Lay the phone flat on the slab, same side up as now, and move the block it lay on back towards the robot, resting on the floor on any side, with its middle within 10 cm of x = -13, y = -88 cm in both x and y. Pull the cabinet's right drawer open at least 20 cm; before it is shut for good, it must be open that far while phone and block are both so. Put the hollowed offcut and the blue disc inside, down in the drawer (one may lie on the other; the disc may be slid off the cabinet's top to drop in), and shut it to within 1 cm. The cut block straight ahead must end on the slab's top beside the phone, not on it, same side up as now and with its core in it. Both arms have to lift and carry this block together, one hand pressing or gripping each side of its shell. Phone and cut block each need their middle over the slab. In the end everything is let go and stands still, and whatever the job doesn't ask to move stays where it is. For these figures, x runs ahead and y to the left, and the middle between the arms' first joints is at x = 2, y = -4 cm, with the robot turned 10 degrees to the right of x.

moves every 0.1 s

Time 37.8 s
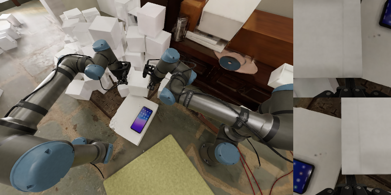C562 R498660356464593506519501598000 L459659365525597495481500402000

R488498485 L494500484
R489498485 L494500485
R488498486 L494500485
R489498485 L494499484
R489499486 L494500484
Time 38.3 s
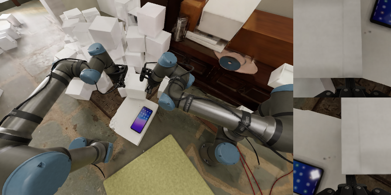C562 R494660350464593506519501598000 L455659359525597495481500402000

R489498485 L494500484
R488498486 L494500485
R489498485 L494500485
R489498486 L494500485
R489498485 L494500484
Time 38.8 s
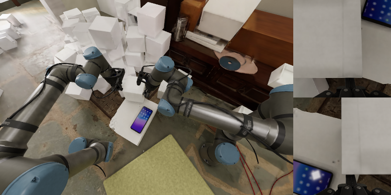C562 R490660344464593506519500598000 L451659353525597495481500402000

R489498486 L494500485
R489499486 L494500484
R489499486 L494500485
R488498485 L494500484
R489498485 L494500485
